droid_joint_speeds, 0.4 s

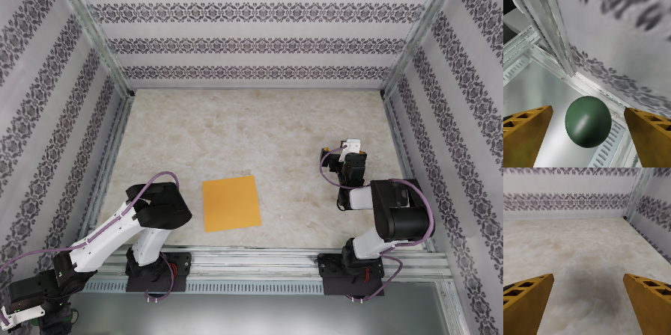R joints 3 90 19 49 8 3, 380 -311 80, 92 -10 -37, -10 -99 1, 93. L joints 121 55 32 -24 0 -1, -152 540 117, -38 57 -72, 83 55 0, 93. Camera -156 0 931, 48 1 -88, 1 -100 -1

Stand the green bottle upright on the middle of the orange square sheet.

[0.00, 0.00, 0.00, 0.00, 0.00, 0.00, 0.00, 0.00, 0.01, 0.01, -0.01, -0.01, 0.01, 0.43]
